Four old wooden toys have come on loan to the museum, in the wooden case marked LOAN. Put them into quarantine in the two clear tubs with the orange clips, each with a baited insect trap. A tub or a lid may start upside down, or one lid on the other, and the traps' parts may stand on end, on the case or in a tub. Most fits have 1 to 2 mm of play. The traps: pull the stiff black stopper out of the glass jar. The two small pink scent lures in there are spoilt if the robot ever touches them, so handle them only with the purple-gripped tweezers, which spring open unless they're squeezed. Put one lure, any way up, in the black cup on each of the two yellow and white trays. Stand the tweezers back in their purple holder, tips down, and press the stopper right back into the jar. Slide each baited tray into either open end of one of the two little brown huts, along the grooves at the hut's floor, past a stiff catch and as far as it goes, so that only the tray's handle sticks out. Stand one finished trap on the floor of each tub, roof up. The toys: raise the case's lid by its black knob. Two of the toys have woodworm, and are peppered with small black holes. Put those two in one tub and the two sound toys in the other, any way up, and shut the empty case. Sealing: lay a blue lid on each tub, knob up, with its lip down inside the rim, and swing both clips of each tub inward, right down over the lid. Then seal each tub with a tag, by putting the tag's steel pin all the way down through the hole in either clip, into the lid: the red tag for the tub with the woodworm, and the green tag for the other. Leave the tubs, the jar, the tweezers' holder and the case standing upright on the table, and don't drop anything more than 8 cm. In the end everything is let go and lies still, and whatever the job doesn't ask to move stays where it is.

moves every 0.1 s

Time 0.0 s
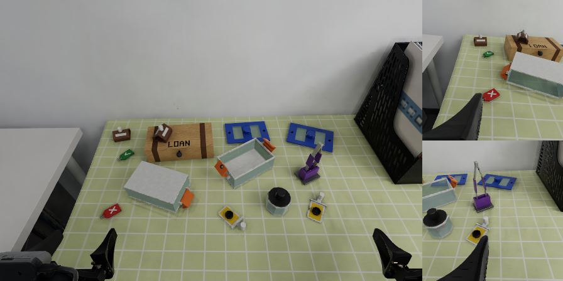C548 R585609295499538592600504500100 L440606296508533594599489496100

R489480506497493499500
R477459511494486497500
R467444521493481496500
R462440528494479496500
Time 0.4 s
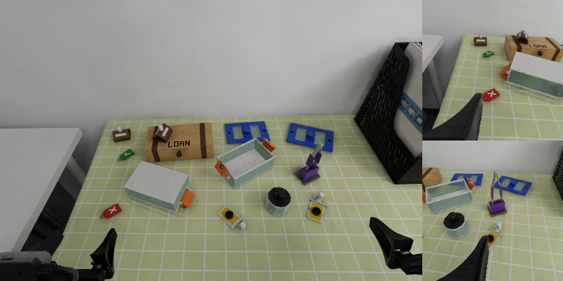C548 R578597299486545588599502514100 L440606296508533594599489496100

R458450534493480495500
R455456537493480495500
R458468534494483495500
R462476530495485496500
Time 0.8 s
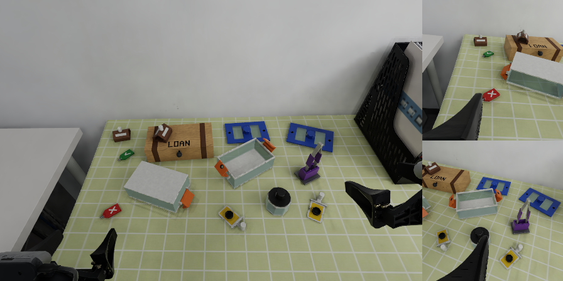C548 R564584310471553580594499534100 L440606296508533594599489496100

R464482527495487497500
R473488519497490498500
R472490519497491498500
R468492520497490497500
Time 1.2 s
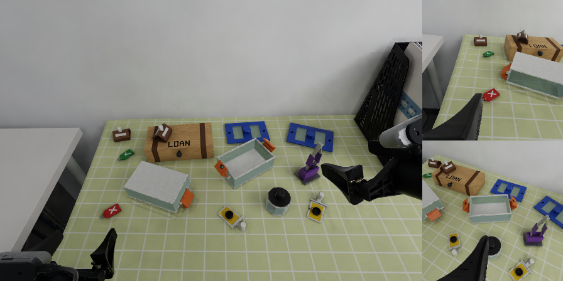C548 R555580317464557574589499545100 L440606296508533594599489496100

R463491524497489497500
R472493518498491497500
R471496517498491498500
R467499517497491498500
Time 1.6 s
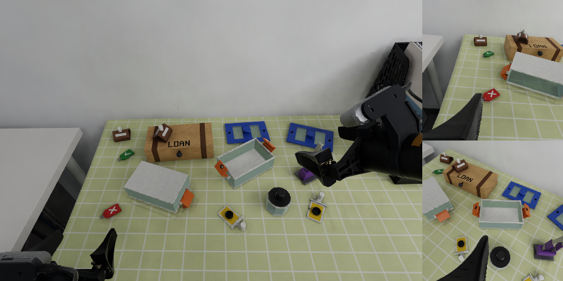C548 R545580324458561567584498554100 L440606296508533594599489496100

R460499520497489498500
R469499516498492498500
R468501514498492498500
R465503514498491498500
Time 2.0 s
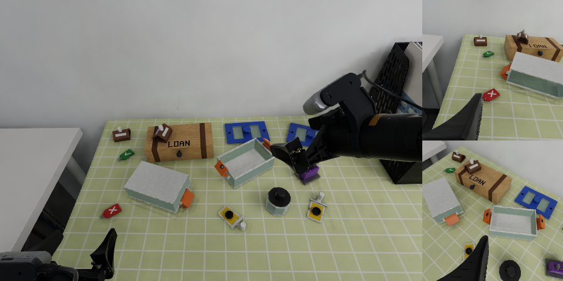C548 R534581330454564561579498561100 L440606296508533594599489496100

R460505516498490497500
R469504512499492498500
R468506511499492498500
R464508510498491498500
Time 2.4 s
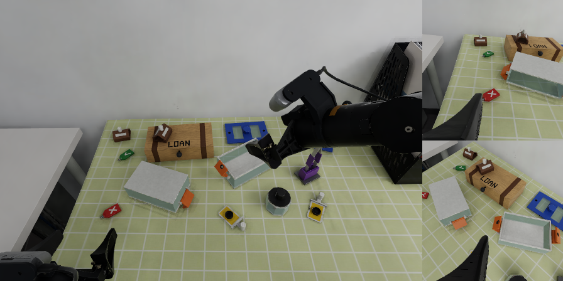C548 R523583334450567556573498568100 L440606296508533594599489496100

R458510512498490498500
R468507508498493498500
R468509506499493498500
R465511506499492498500
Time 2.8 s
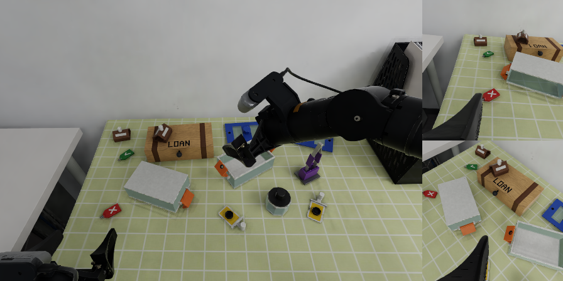C548 R512587337447569549567498574100 L440606296508533594599489496100

R460515507499491498500
R469512505499493499500
R468512503499493499500
R465514503499492499500
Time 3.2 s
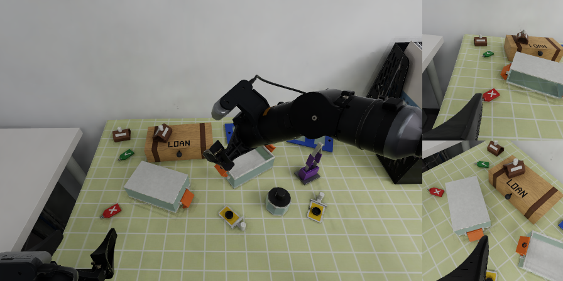C548 R502593339445571544561498579100 L440606296508533594599489496100

R460517503499491499500
R469513501499493499500
R470515499499493499500
R467516498499492499500
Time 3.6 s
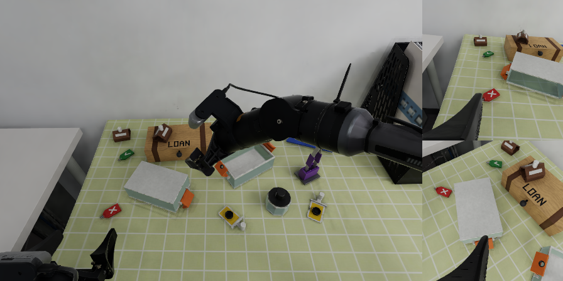C548 R492599340443573538555499584100 L440606296508533594599489496100

R462520497499491498500
R470516496499493498500
R472517495499493499500
R470519494499493499500
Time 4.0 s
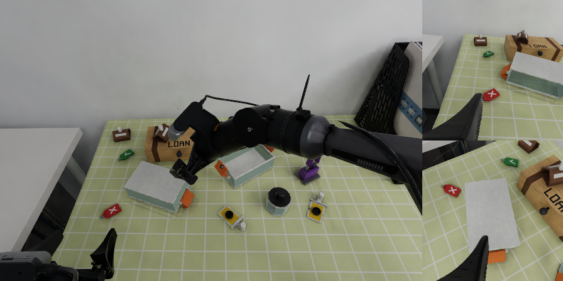C548 R482607339442575533548499588100 L440606296508533594599489496100

R467522493499492499500
R472518494499494499500
R476515493499494499500
R480512494500495499500
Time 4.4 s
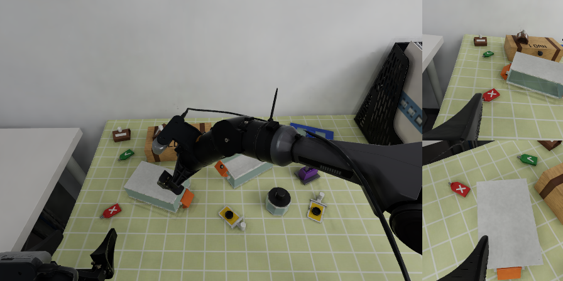C548 R474614337441576528542500591100 L440606296508533594599489496100

R481511494500495500500
R484510494500496500500
R486507495500496500500
R488504497500497500500
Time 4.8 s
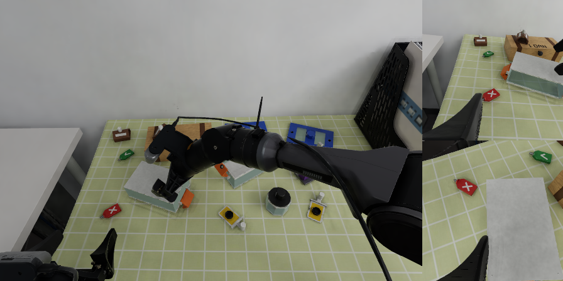C548 R470619335441577525539500592100 L440606296508533594599489496100

R489502498
R490502497500497500500
R490503496
R490504496
